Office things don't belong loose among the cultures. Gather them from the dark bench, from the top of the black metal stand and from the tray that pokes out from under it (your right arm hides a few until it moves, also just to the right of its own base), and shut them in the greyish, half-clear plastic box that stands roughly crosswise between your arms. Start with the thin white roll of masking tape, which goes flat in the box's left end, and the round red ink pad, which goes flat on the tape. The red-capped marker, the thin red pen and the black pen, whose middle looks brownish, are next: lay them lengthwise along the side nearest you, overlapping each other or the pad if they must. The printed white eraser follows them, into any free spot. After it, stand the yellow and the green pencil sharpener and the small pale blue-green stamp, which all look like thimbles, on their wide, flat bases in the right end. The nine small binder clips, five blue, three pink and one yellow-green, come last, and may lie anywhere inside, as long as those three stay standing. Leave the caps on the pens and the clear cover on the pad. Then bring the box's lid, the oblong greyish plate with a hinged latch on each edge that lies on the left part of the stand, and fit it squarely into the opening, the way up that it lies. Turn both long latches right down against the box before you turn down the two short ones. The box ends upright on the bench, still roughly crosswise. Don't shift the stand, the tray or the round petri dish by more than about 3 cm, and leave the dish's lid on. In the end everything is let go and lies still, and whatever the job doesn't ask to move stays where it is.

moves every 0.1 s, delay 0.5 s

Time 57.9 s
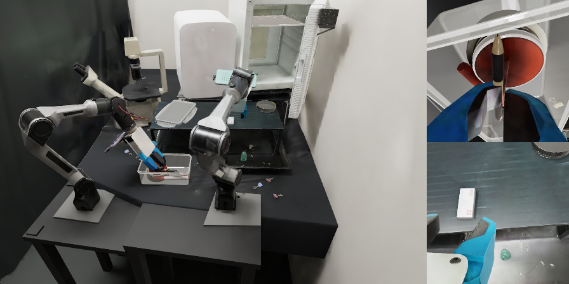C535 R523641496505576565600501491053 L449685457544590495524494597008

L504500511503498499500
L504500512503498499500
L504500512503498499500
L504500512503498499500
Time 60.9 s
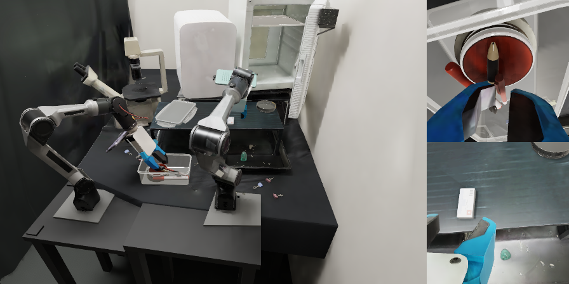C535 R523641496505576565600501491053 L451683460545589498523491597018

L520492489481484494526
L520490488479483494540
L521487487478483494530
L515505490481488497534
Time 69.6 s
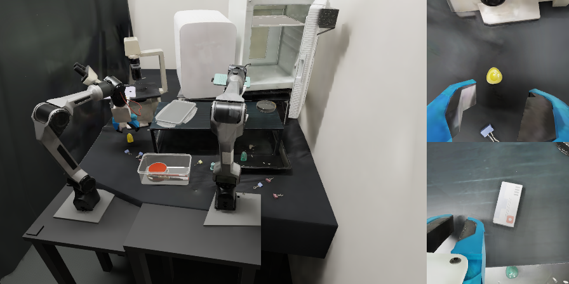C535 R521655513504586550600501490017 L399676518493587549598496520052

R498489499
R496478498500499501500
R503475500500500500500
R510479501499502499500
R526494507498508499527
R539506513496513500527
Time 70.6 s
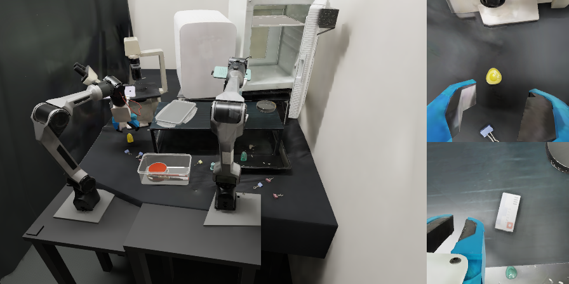C535 R522647514505585553599501490023 L399676518493587549598496520052

R505518505
R502519503
R502511502
R502505501
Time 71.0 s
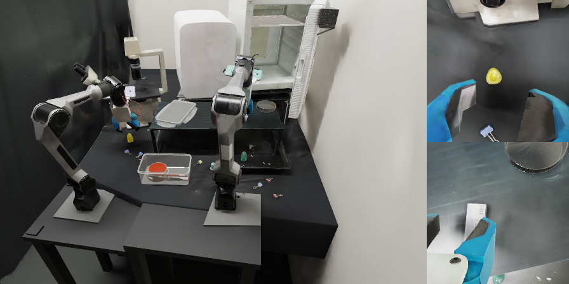C535 R533649518511587548597501475053 L399676518493587549598496520052

R502501501
hold
R502500500500500500463
R501500500500500500463
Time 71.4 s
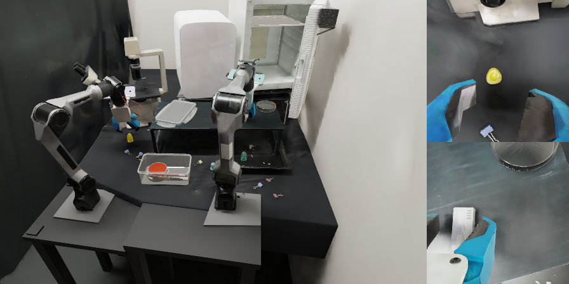C535 R537654520514587548595501470053 L399676518493587549598496520052

R501500500500500500478
R500500500500500500491
R500499500500500500492
R500500500500500500492
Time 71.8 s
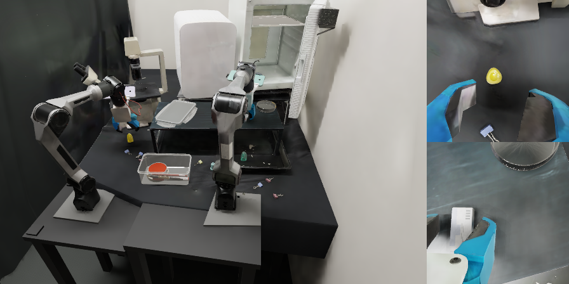C535 R537656520514587548595501470046 L399676518493587549598496520052

R501488501
R503477501
R498474497499499500490
R493479491497498501490
R476489484496493500490
R461494480497488499490
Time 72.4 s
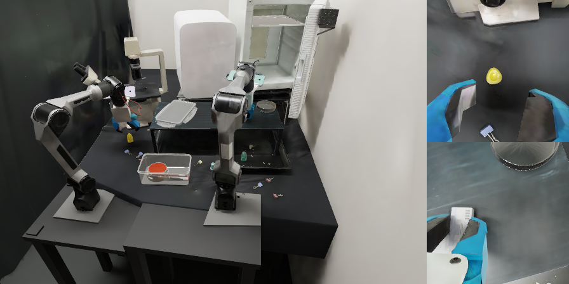C535 R537655520514587548595501470025 L399676518493587549598496520052

R444497474500482498490
R436499467501478498490
R433503461501475498490
R433505458501474498490
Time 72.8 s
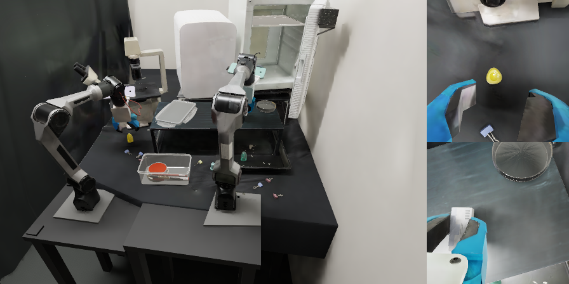C535 R538647521514586550595501470025 L399676518493587549598496520052

R434509455500473499490
R436511452500472500490
R436512452500471500490
R434512452501469501490
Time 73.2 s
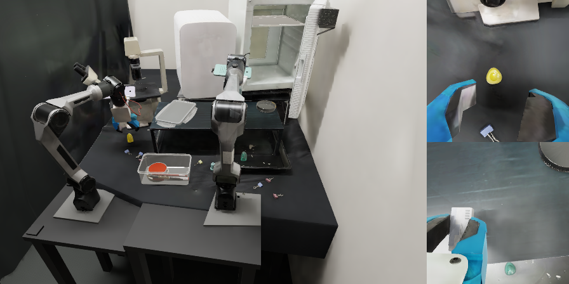C535 R522645513507586551599500487025 L399676518493587549598496520052

R431514453500468502490
R431515455500467502490
R428515459500468503490
R426516461499469503490
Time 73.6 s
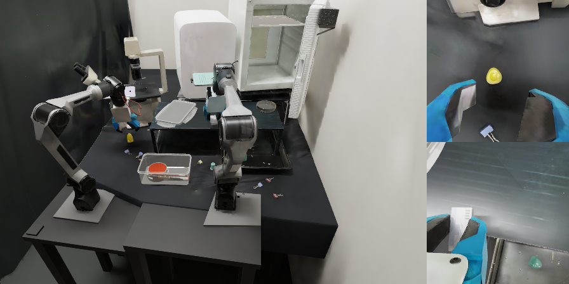C535 R498647497491584553598497521025 L399676518493587549598496520052

R426520465498472502490
R427525468496475501490
R433535473495480498490
R438540477495484497490
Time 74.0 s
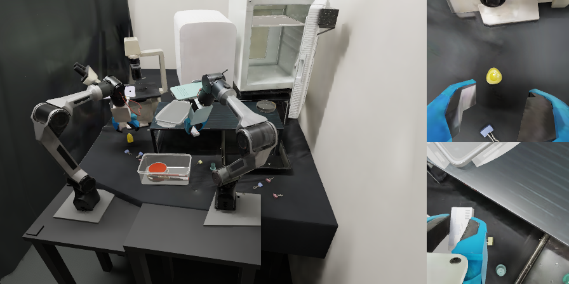C535 R476653482472584546583497556025 L399676518493587549598496520052

R457542485496491498490
R474541492497495499490
R489541498
R496542500
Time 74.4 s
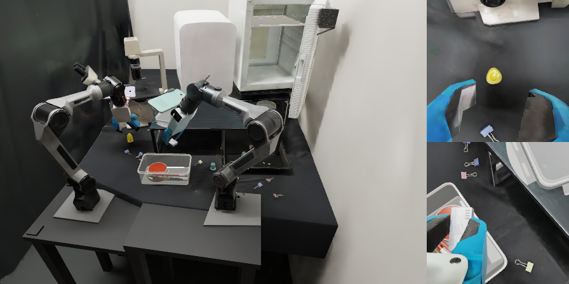C535 R456657471458583536563498578025 L399676518493587549598496520052

R497535499
R497527500
R497516500
R497508500
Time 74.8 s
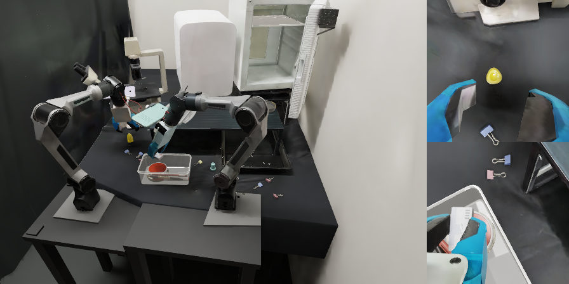C535 R441671465456586526551500586025 L399676518493587549598496520052

R498504499
R499504499
R499504499499501500514
R499504499499501500513
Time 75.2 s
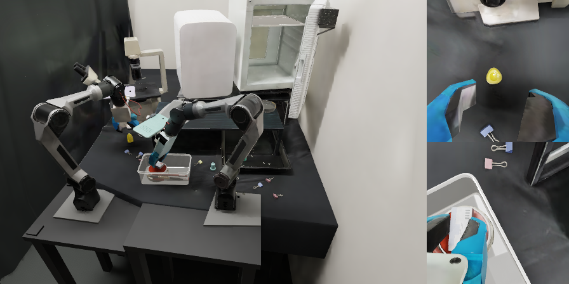C535 R440682465456587525550500587025 L399676518493587549598496520052

R500503498499501499509
R501503498
R501502499
hold
